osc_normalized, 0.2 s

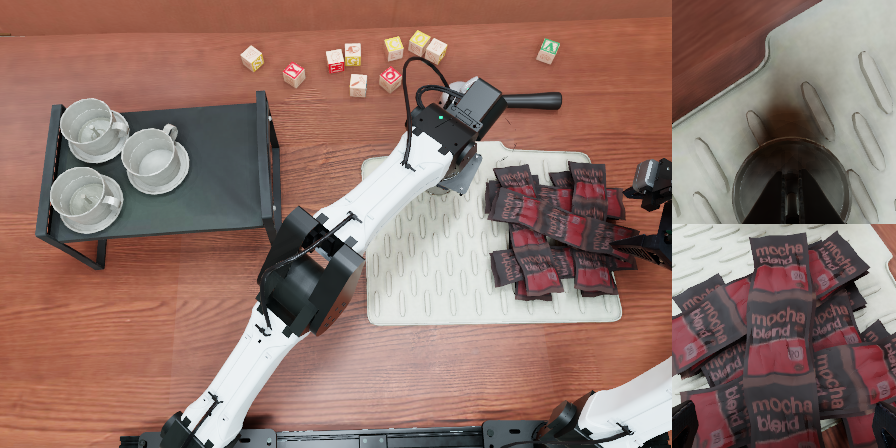R 300 -369 138, 26 58 -77, 91 -41 -1, 83. L 429 -124 57, 29 -13 -95, -48 -87 -2, 6. Camera 25 36 895, 35 2 -94, -3 -100 -3

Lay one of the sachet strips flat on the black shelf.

[0.000, 0.000, 0.000, 0.000, 0.000, 0.000, -0.63, 0.003, 0.107, 0.098, -0.007, -0.005, 0.015, 1.00]
